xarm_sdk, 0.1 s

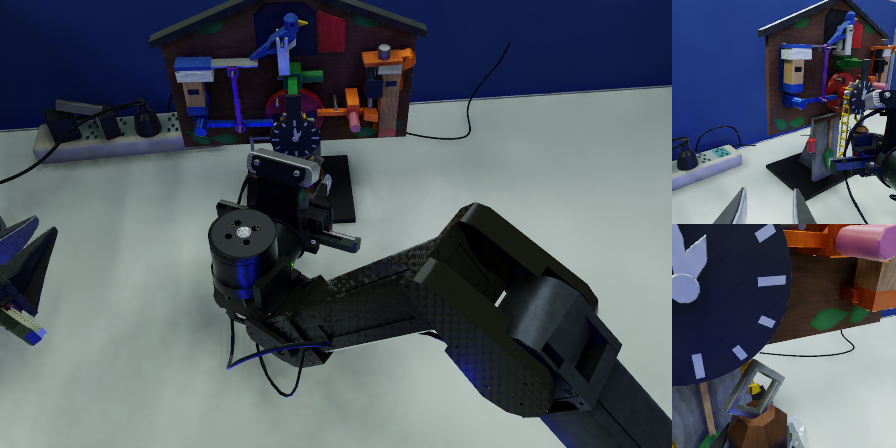R 490 3 113, 90 -44 -2, -44 -90 0, 24. L 366 269 188, 79 -60 14, -61 -79 0, 22. Camera -43 22 618, 68 -6 -73, -9 -100 0
right.set_servo_cartesian([489.9, 2.8, 112.8, 165.9, -88.9, -11.9])
right.set_gripper_position(228)
left.set_servo_cartesian([366.2, 269.1, 187.8, 0.3, -82.1, 142.4])
left.set_gripper_position(212)

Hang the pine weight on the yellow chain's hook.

right.set_servo_cartesian([496.7, 4.9, 109.0, 163.9, -88.7, -9.6])
right.set_gripper_position(0)
left.set_servo_cartesian([366.3, 268.9, 187.9, -0.2, -82.2, 142.7])
left.set_gripper_position(202)
